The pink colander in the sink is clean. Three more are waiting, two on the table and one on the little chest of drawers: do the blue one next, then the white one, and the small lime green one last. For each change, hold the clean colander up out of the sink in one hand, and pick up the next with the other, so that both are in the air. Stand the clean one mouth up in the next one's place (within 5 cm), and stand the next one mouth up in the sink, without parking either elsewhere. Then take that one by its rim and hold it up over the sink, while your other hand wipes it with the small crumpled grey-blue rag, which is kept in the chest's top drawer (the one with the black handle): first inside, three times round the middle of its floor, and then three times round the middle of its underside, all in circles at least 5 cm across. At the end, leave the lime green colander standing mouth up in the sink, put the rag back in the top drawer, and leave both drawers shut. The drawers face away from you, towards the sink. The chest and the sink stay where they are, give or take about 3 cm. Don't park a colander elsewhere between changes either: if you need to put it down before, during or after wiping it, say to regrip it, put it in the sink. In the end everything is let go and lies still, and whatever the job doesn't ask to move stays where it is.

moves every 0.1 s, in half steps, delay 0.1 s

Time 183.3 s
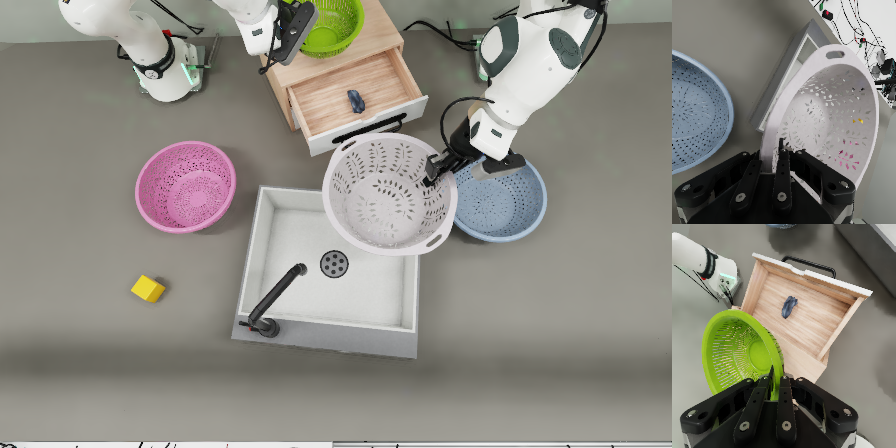C570 R474683425529588537442547433011e357586461 L545701346458589481420453463015e617585450

R450496423494532501490
R456496439492526500490
R457496437492526500490
R456496433492530500490
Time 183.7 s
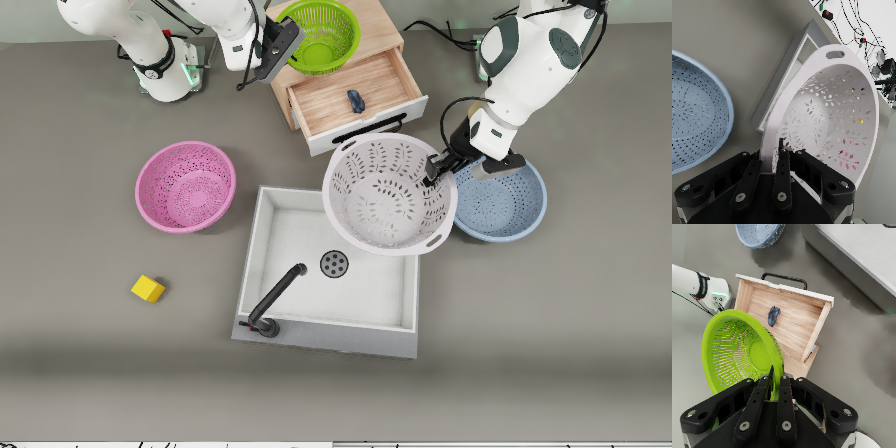C570 R470683415532588534434546441011e356586461 L545701346458589481420453463015e617585450

R454496422492532500490
R458496439494526499490
R457496437494526499490
R458496433494530501490
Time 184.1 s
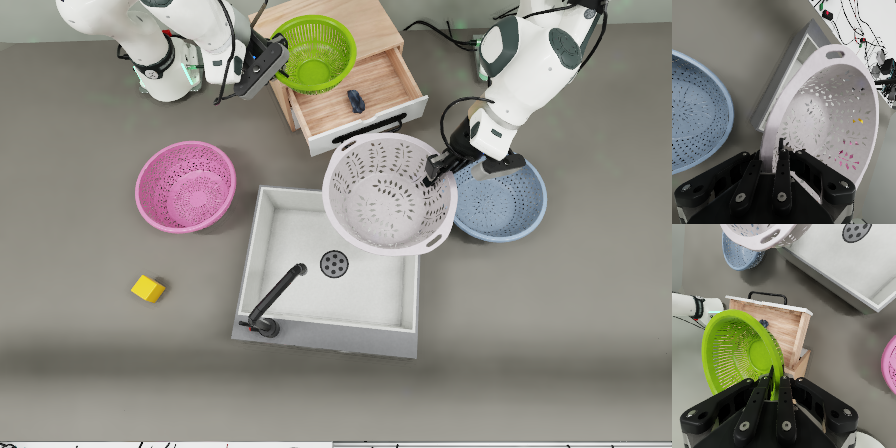C570 R465682403537589528426546451011e355586461 L545701346458589481420453463015e617585450

R454496422494534501490
R460496440494526501490
R459496437494526501490
R460496433494528501490
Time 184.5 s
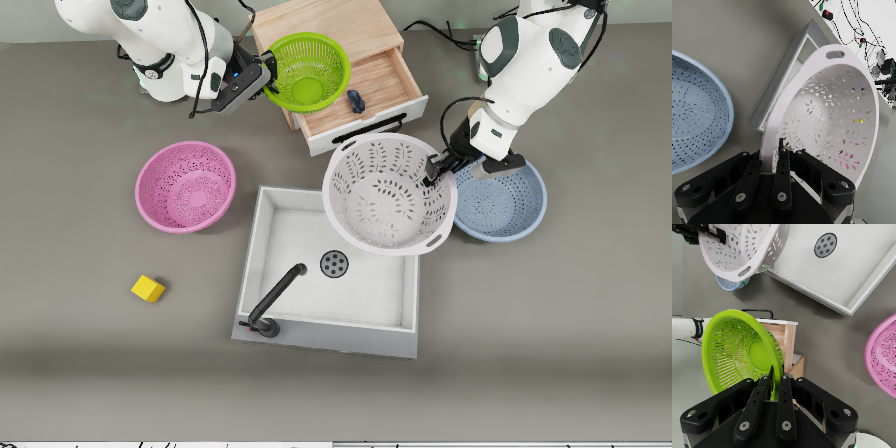C570 R460682392540589523420546462011e355586461 L545701346458589481420453463015e617585450

R457496420493532503490
R465496437493526503490
R464496434493526503490
R463494428494528501490
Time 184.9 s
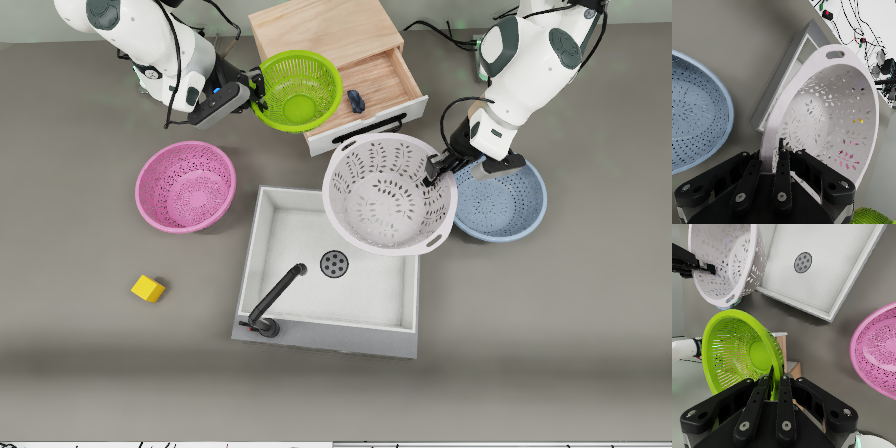C570 R455681382543589516415546473011e355586461 L545701346458589481420453463015e617585450

R459494417495532503490
R466496431495526503490
R463496428495526503490
R462498422495528503490
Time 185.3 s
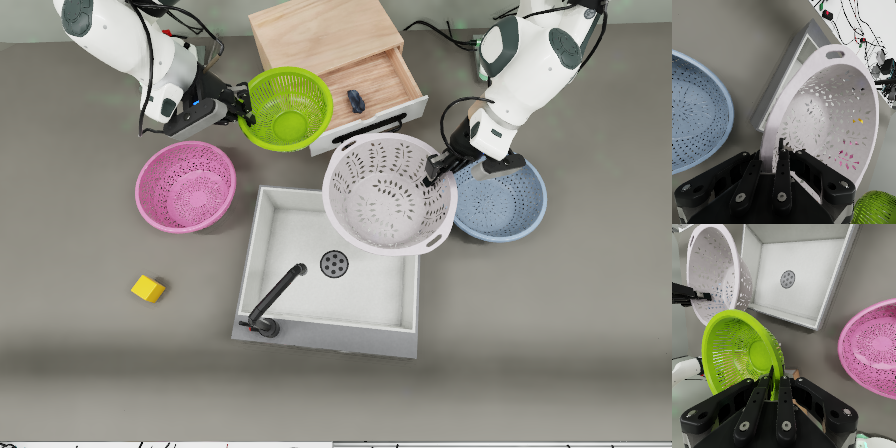C570 R449680372545589510413546485011e355586461 L545701346458589481420453463015e617585450

R456498412497532503490
R465500428497526503490
R461498428497526505490
R457496427495528505490
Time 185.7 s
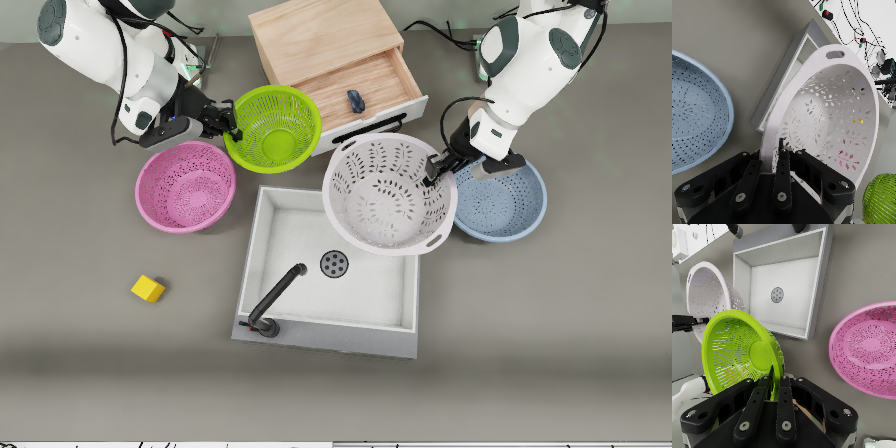C570 R444679363546588504412547496011e355586460 L545701346458589481420453463015e617585450

R449494419495532505490
R457496435495526503490
R455494435497526503490
R457494437497526503490
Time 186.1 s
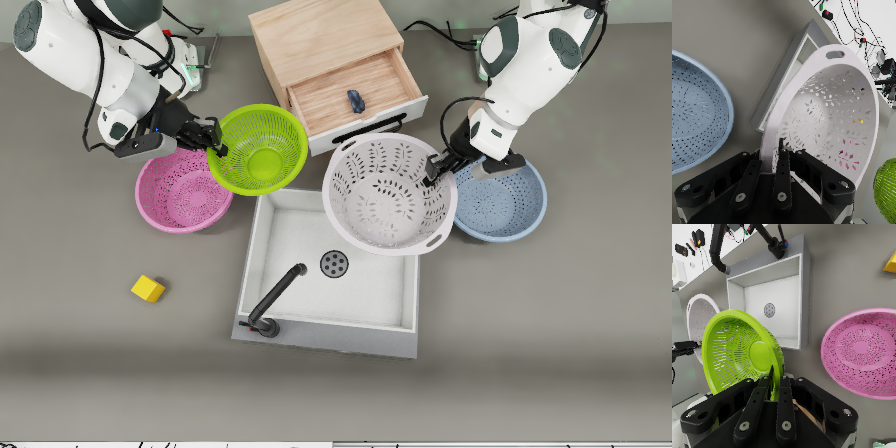C570 R437678353546589497412546510011e356586459 L545701346458589481420453463015e617585450

R459494437497524505490
R462496440497522505490
R470498450497518505490
R475500457495516503490
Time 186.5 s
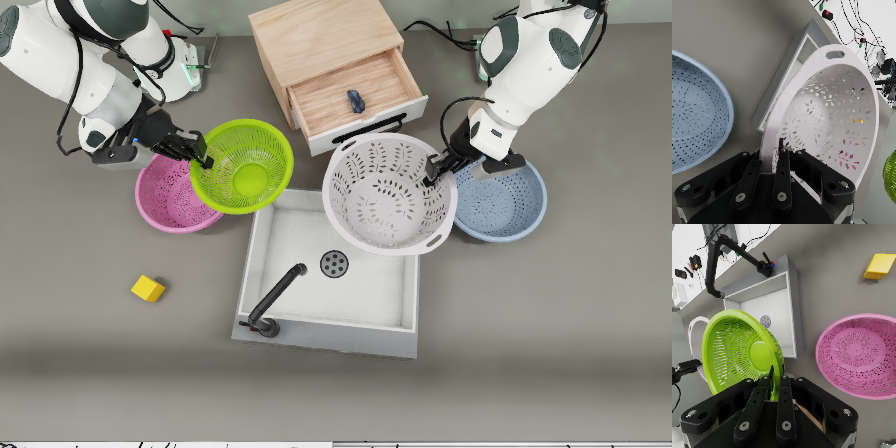C570 R431677345545589492413546520011e357586458 L545701346458589481420453463015e617585450

R480500463495514503490
R481500467495512503490
R484498472497510505490
R486498472497510505490
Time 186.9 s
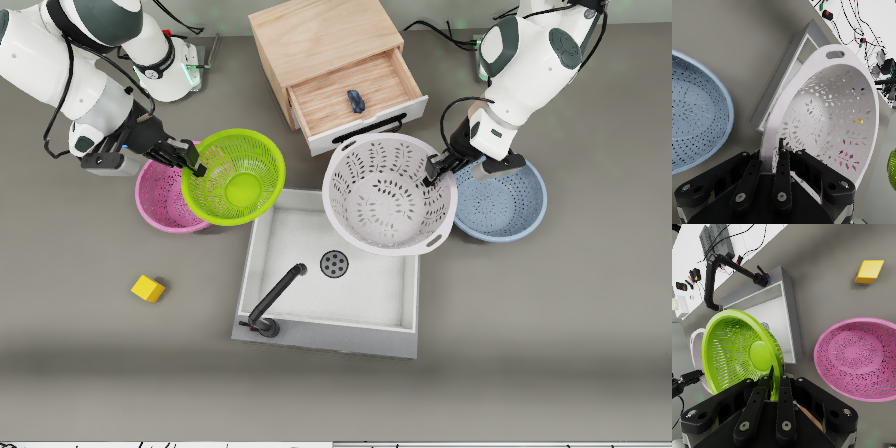C570 R428677341545589490415546525011e357586457 L545701346458589481420453463015e617585450

R486498472497508505490
R485500474497508503490
R487500477497508503490
R490502481497506503490
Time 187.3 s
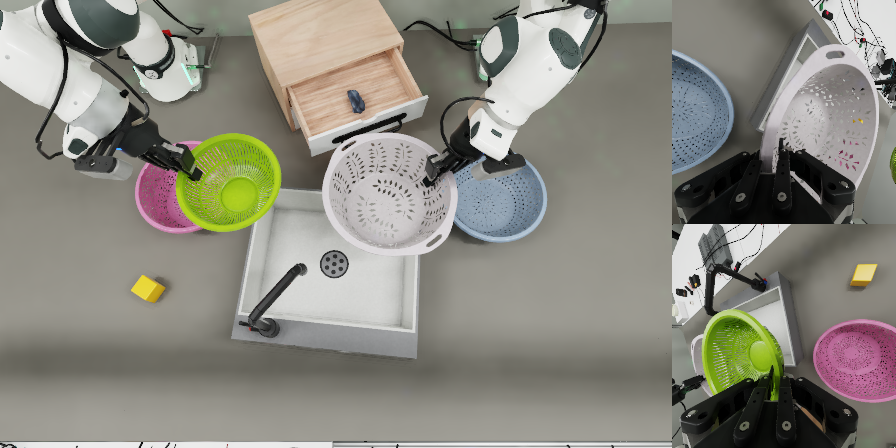C570 R426676339544589488415546528011e358586456 L545701346458589481420453463015e617585450

R493502486495504503490
R496502489495502503490
R496500489495502503490
R498500489495502503490
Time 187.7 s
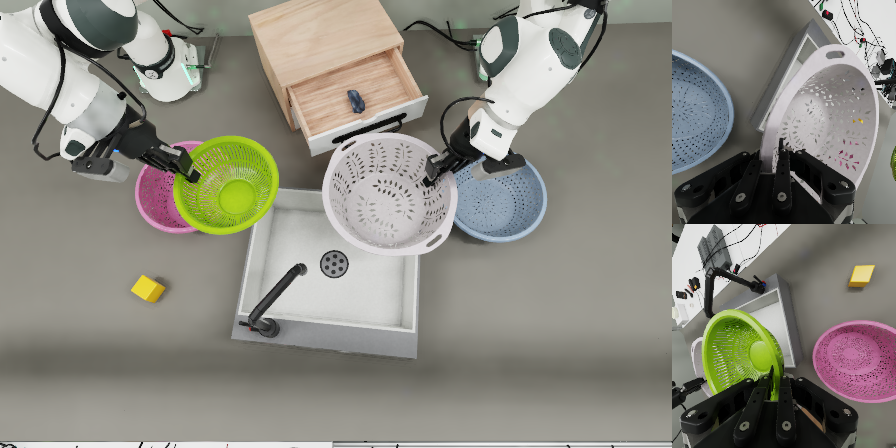C570 R425676338544589488416546529011e358586456 L545701346458589481420453463015e617585450

R498502491
R499502496
hold
hold
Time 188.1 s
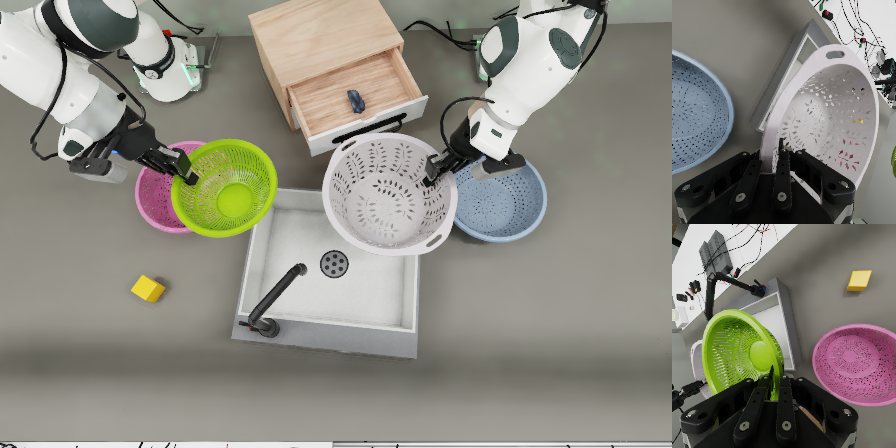C570 R425676336543589486416545529011e358586455 L545701346458589481420453463015e617585450

R503500503
hold
hold
hold
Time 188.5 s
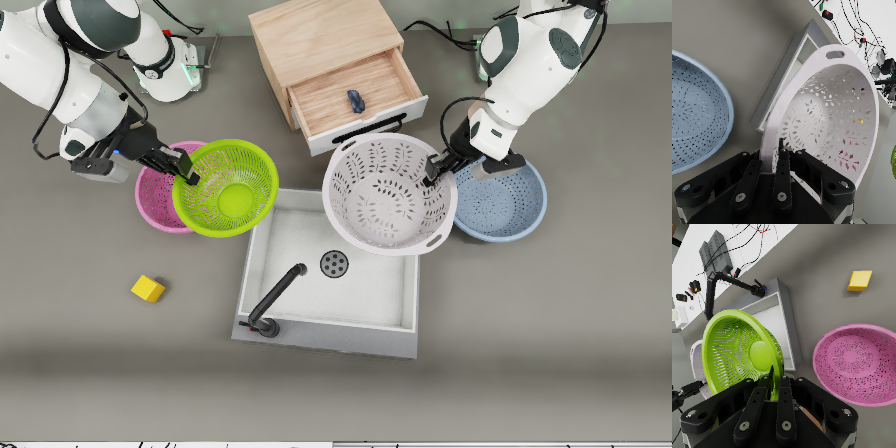C570 R425676336543589486415545529011e358586455 L545701346458589481420453463015e617585450

hold
L487492520500508500490
L473484537500516500490
L460476561500526500490
L450468577500532500490
L448464587500536500490
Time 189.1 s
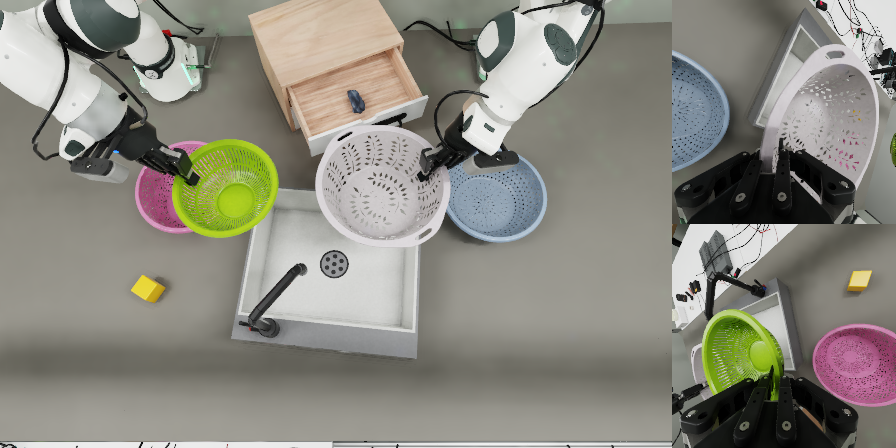C570 R425676336543589486416545529011e358586455 L541699350456588483417453469015e618585451

L465474566500526500490
L468476567500526498490
L468478571502528498490
L460476579502534498490
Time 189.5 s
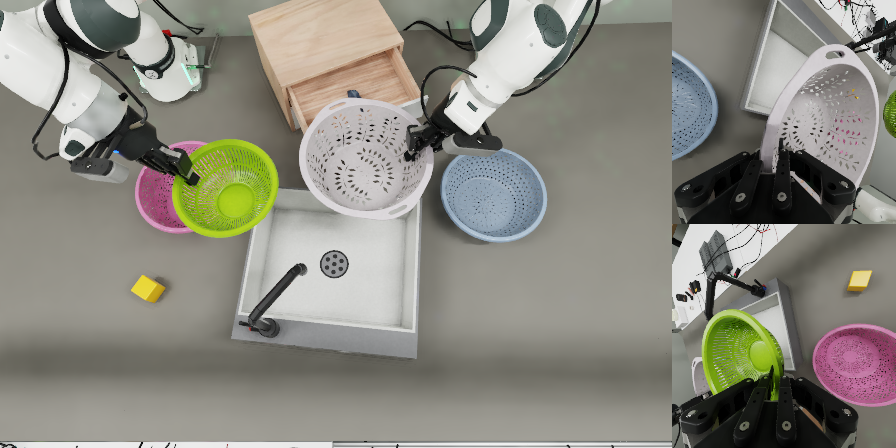C570 R425676336543589486416545529011e358586455 L534695360454588490414453482015e620585456

L470480561500526498490
L469480565500528498490
L469482573500530498490
L464482584500534498490
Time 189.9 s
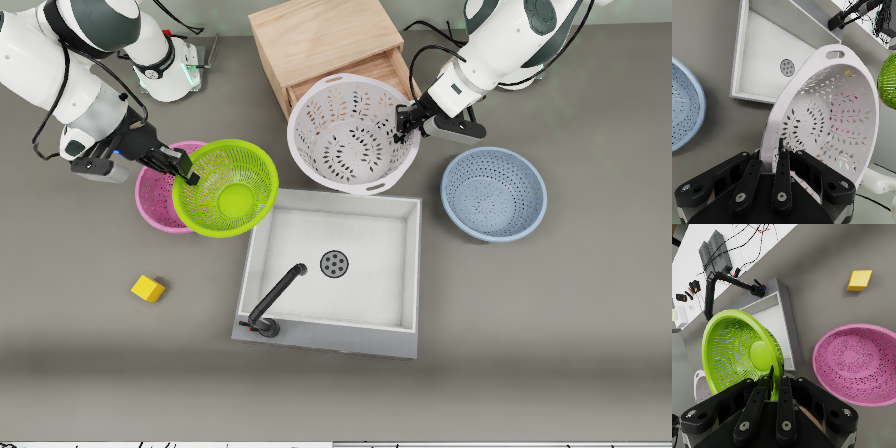C570 R425676336543589486415545529011e358586455 L528692369453588497412452494015e621584460

L475486564500526498490
L476486568500526498490
L477488575500528498490
L472486588500534498490
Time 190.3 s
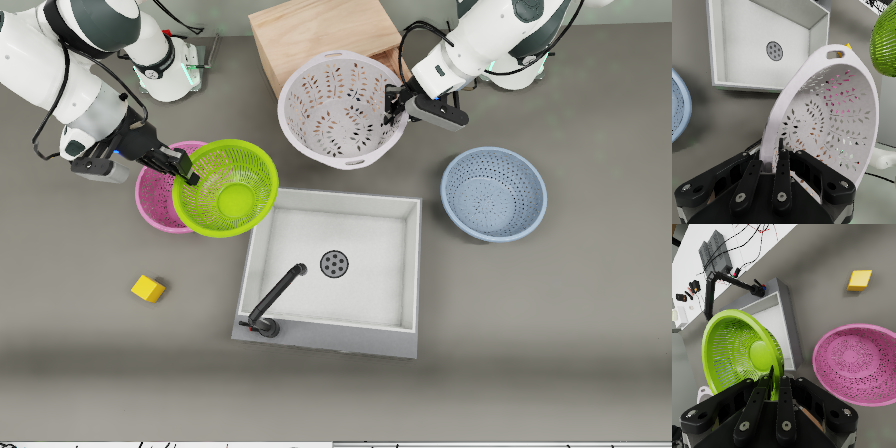C570 R425676336543589486415545529011e358586455 L523689379453588503412452507015e623584462

L479490567500526498490
L478490571500526498490
L479490575500528498490
L474490588500532498490
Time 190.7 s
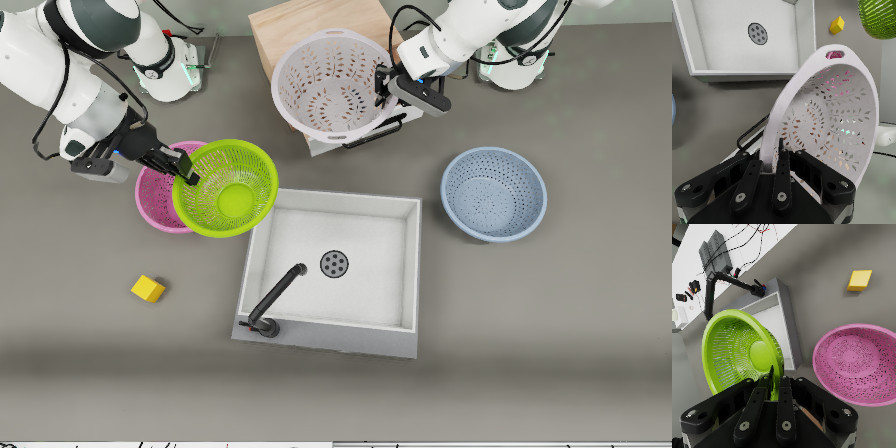C570 R425676336543589486416545529011e358586455 L519688390454588510414453519015e624584465

L481492567500524498490
R510510502 L480492571500526498490
R520522502 L481492576500528498490
R530532503 L478492589500534498490
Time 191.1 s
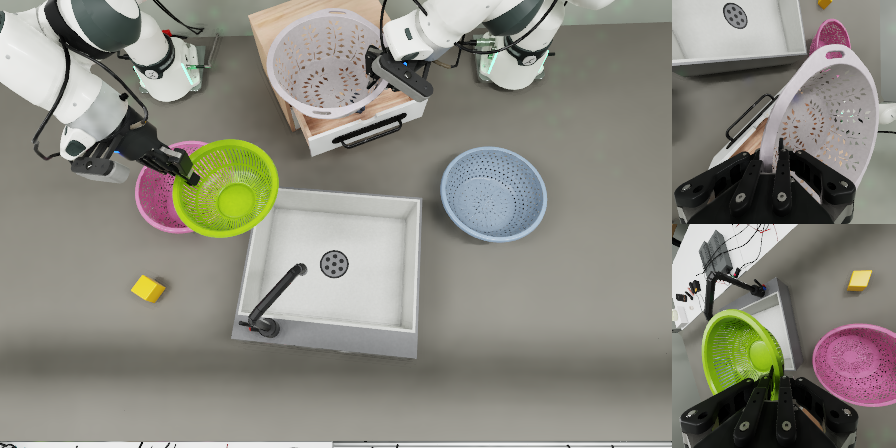C570 R425677337543589485415545529011e358586455 L515687400456588516417453531015e625584467

R527528500 L482492570500526500490
R540542497502504500490 L480490571500526500490
R553556492 L479490575500528500490
R568572491 L474490588502532500490
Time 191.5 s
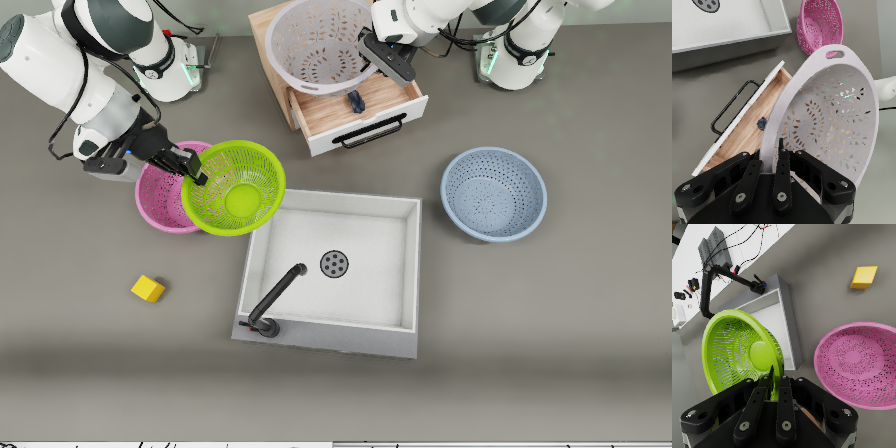C570 R428680338542590485415545528011e359586454 L512686411459589522423454543015e626584468

R559562491 L478492569502524500490
R562566489503504497490 L475490572502526500490
R565566486501506496490 L473488576504528501490
R571572487501506496490 L467484589504532501490
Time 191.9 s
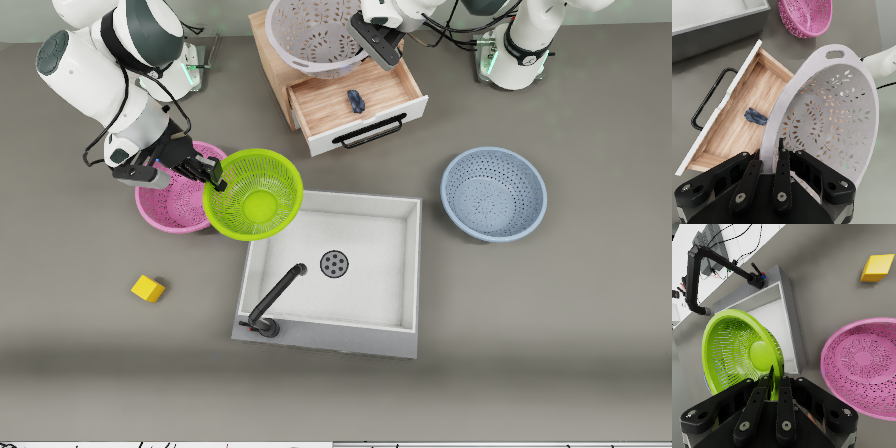C570 R436689338540590484414543528011e364587450 L509686423463589526429454554015e626585469

R558558490503506497490 L470484569504526501490
R561562485503506497490 L468488569504524501490
R565564476503506495490 L468492569504526501490
R573568469503506495490 L464496576504528499490
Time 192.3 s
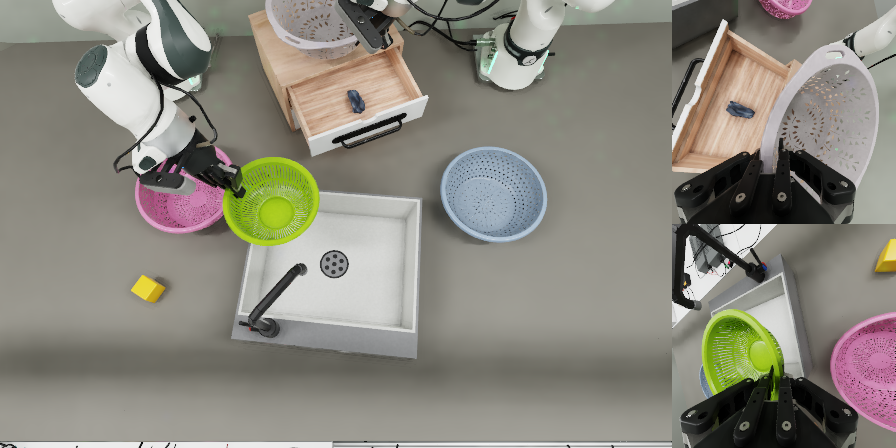C570 R444697338540590482415543529011e369588445 L506685433467589531437455563015e626585470

R560556469503504497490 L468498558506522499490
R561552450 L471512538506514499490
R563550432501504496490 L475526521506510499490
R566548419501506496490 L477538513506508499490
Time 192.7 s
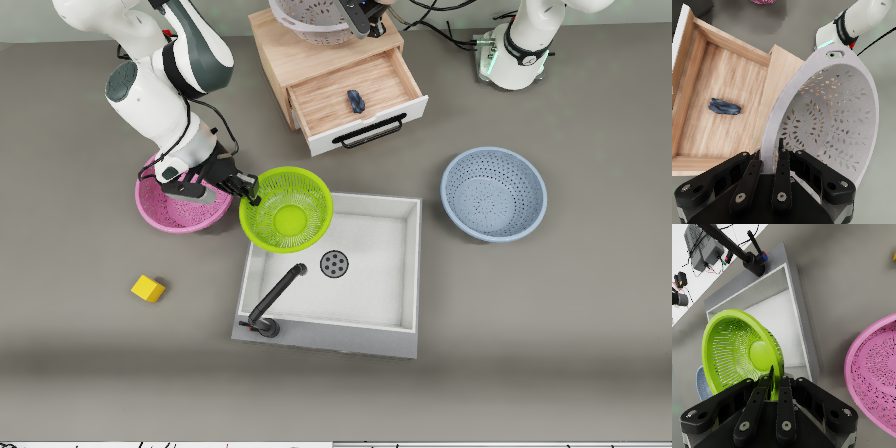C570 R450705336539590482415543530011e376590438 L505685442470589533444455570015e626585470

R571556414501504496490 L477546509506504499490
R575564412503504497490 L476548507506502499490
R569560423503504495490 L480544508
R571570440503504495490 L482532506
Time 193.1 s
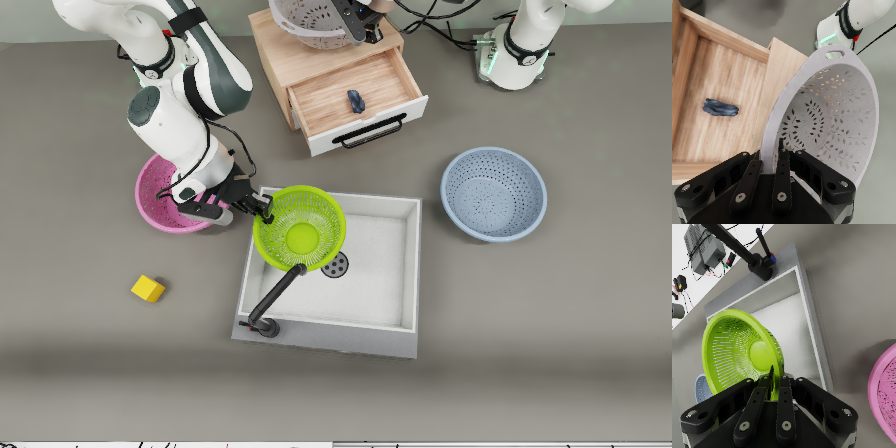C570 R457709328539590480415543530011e383594431 L504690442471589535445455570015e623585468

R573580457503504495490 L484520507
R562568471503502495490 L484510507
R560572479503502495490 L484506507
R561576483503504495490 L484506507
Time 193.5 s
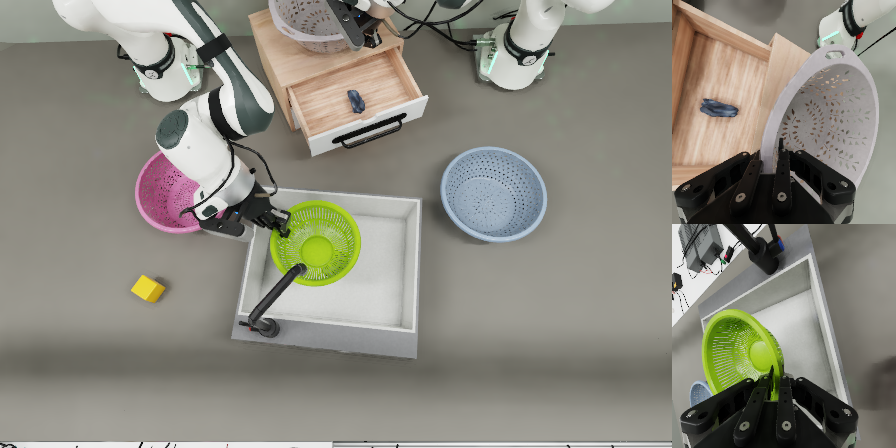C570 R466719322538590480415543530011e391601423 L504693442472589535445455570015e621584466

R553580485503504495490 L487506505
R544584487503502495490 L489506502
R532586487503502495490 L492504498502500500540
R520584484503502495490 L493500496502500500540
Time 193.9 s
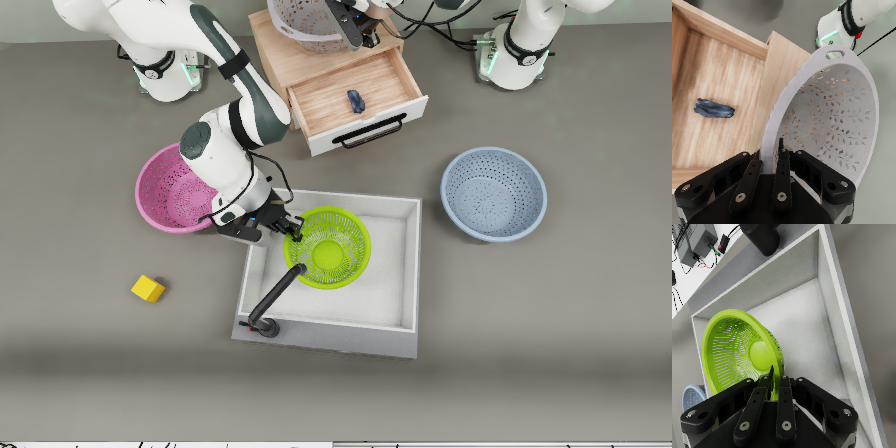C570 R471728322538590480415543531011e396606418 L502694444471589536445454570015e620585466

R514576483503500495490 L495498495500500500540
R510570482503500495490 L499498496500500500533
R508552481503500495490 L501500496500500500520
R510536484504500493490 L502502498500500498506
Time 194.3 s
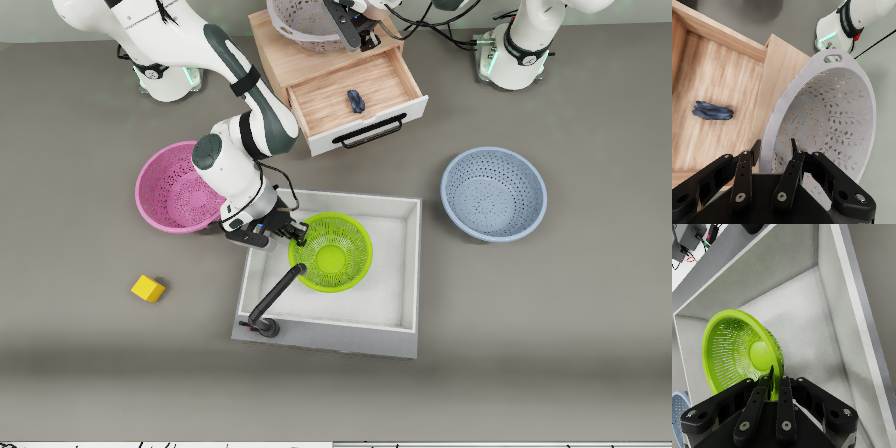C570 R472737322538590480415543532011e399610415 L501693443471588537445453569055e619585465

R509524486502500492490 L510478492
R511518488502500492490 L518456484
R509516490501500494490 L527432473
R509518490503500495490 L535414463
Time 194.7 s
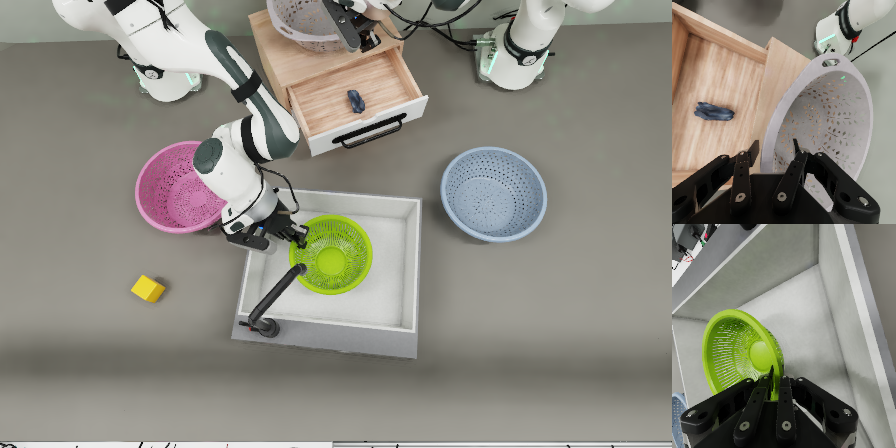C570 R472738321539590480416543532011e399611413 L501691442470588538445452569058e620585466

R507518489 L543412463
R506516491503500497540 L538424451492486490506
R503510497502500498540 L529438443489472483506
R504504501502500500540 L512468445491458477505
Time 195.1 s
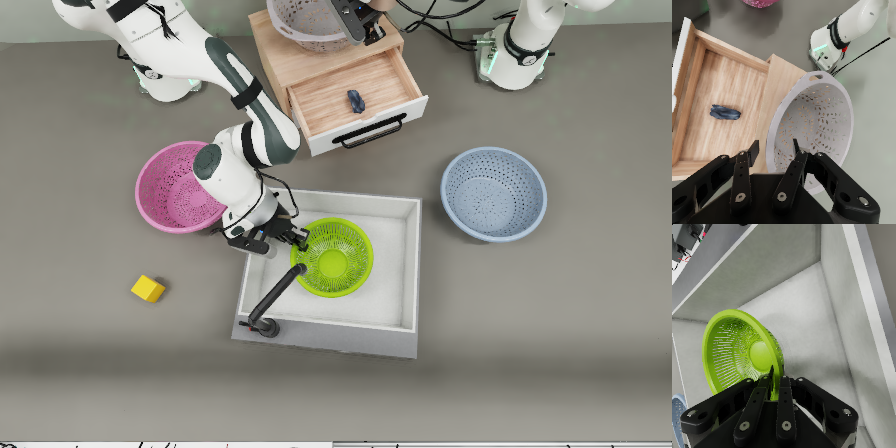C570 R473740320540589480417545532018e400613412 L502680436469587537444451567061e622585468

R501498504502500500534 L499494449492452473500
R501496506502500500521 L490512455492448473500
R498498508502500500508 L478524452490448473500
R487476511 L472530451490446473500
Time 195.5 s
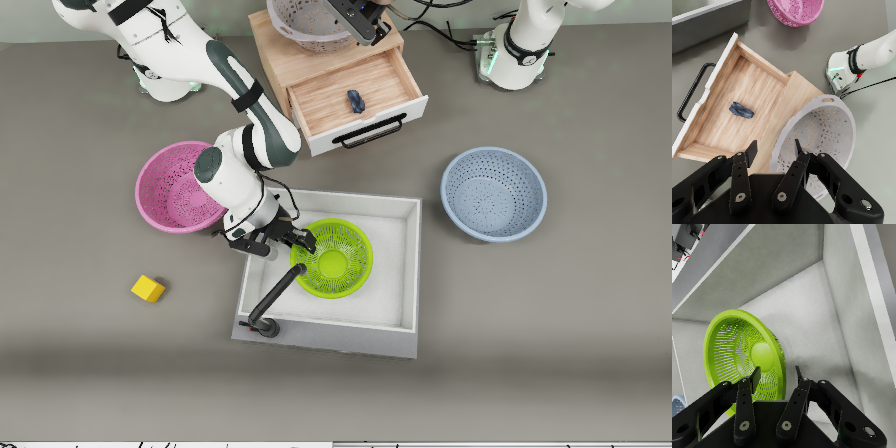C570 R474741319541589481417545532059e400614411 L502678429471591528425460553064e622585468

R478454516 L470532450492446473500
R465428521 L476528453493450476500
R453406528 L481526457493454478500
R445406535 L488520462492460482500
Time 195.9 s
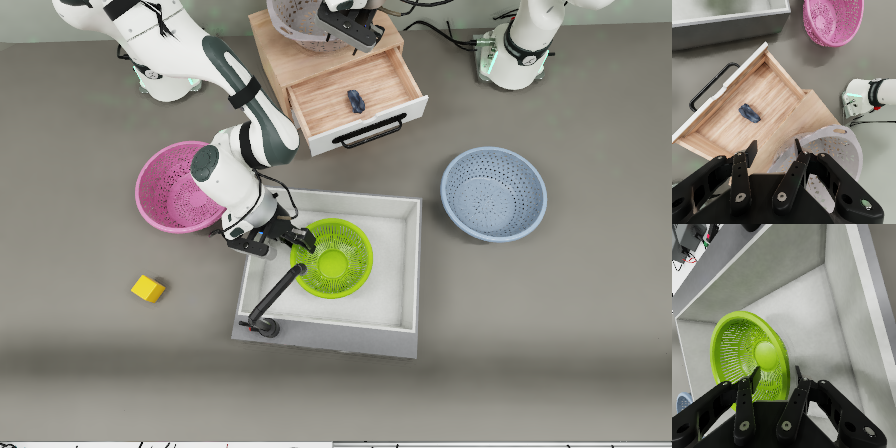C570 R473736319542589481417546532059e399612412 L497682423475595519410470532064e617585465

R442410540 L496522464492458480500
R441418544 L502524464490454479500
R450446540501500506500 L510526465489448477500
R459468534501502506500 L516530467489446477500
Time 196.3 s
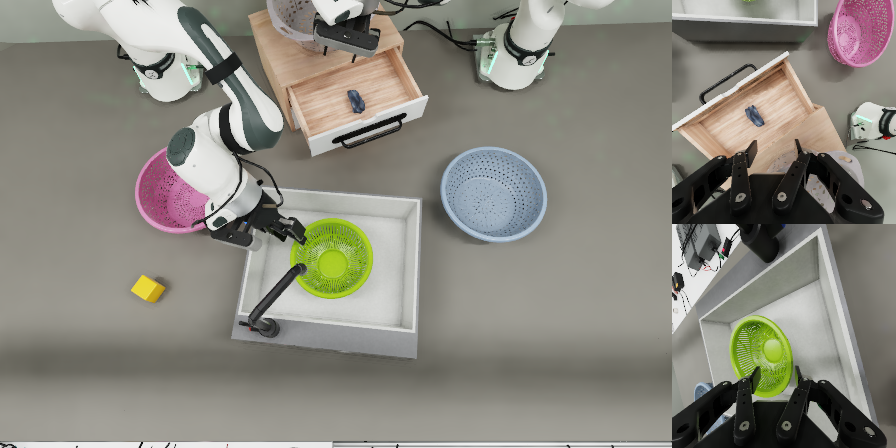C570 R469723321544588481418548532059e393604418 L496686419481597513403479513064e613585461

R469488528500502508500 L527532473489446477500
R474498523502502509500 L536530477489448477500
R477500519502502509500 L533522481490462481500
R478498516501502506500 L536520486491468484500
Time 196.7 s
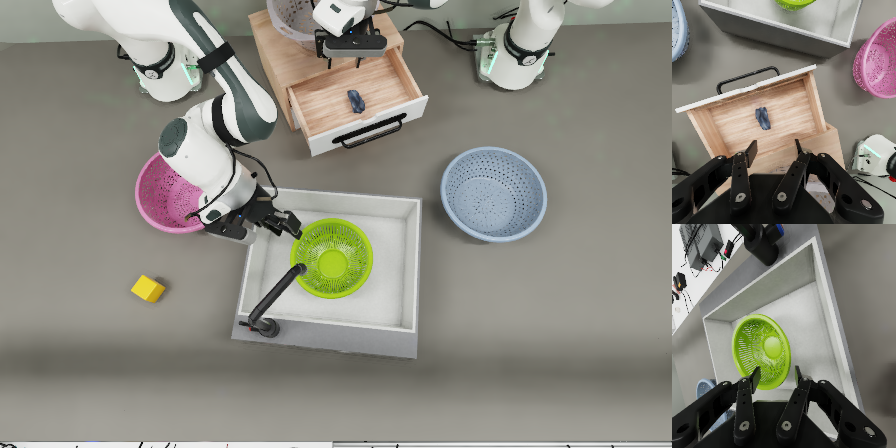C570 R467721323543588481418547531059e391602421 L499690417488599507401489488064e611586459

R480496514 L540518487491470484500
R485492511 L542520487491472484500
R490492506 L540518488489474485500
R497494503 L535516490491480488500
